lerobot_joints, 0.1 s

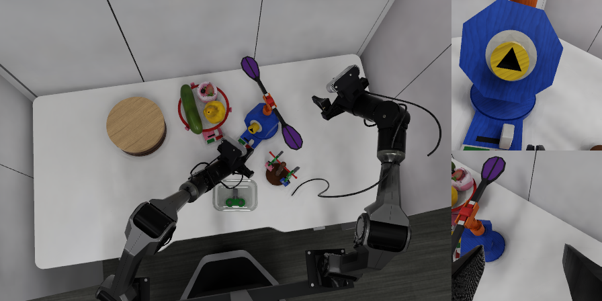R joints -15 98 -94 38 60 -63, 455 -320 317, 65 37 -67, 55 -83 7, 69. L joints -43 130 -75 31 -26 -31, 385 -118 56, 45 -75 -48, -78 -59 18, 0. Camera 65 2 1257, 27 -3 -96, -13 -99 0
{"right_j1.pos": -14.7, "right_j2.pos": 97.9, "right_j3.pos": -94.2, "right_j4.pos": 38.3, "right_j5.pos": 59.5, "right_j6.pos": -62.9, "right_grip.pos": 69, "left_j1.pos": -43.5, "left_j2.pos": 130.1, "left_j3.pos": -75.4, "left_j4.pos": 31.2, "left_j5.pos": -25.6, "left_j6.pos": -31.2, "left_grip.pos": 0}

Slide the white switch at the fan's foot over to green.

{"right_j1.pos": -14.7, "right_j2.pos": 97.9, "right_j3.pos": -94.2, "right_j4.pos": 38.3, "right_j5.pos": 59.5, "right_j6.pos": -62.9, "right_grip.pos": 70, "left_j1.pos": -43.9, "left_j2.pos": 134.3, "left_j3.pos": -80.1, "left_j4.pos": 31.3, "left_j5.pos": -24.5, "left_j6.pos": -31.5, "left_grip.pos": 0}
